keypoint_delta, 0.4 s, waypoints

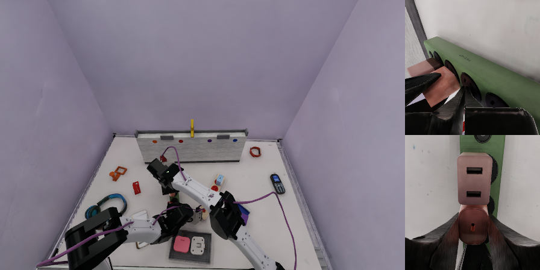R -131 817 397, -9 91 41, 98 0 22, 29. L -114 839 352, 9 59 80, -6 81 -59, 0. Camera 880, 2 72 69, 100 -3 0

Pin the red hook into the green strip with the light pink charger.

R500472492516494513459496501 L494515494498519483500521486
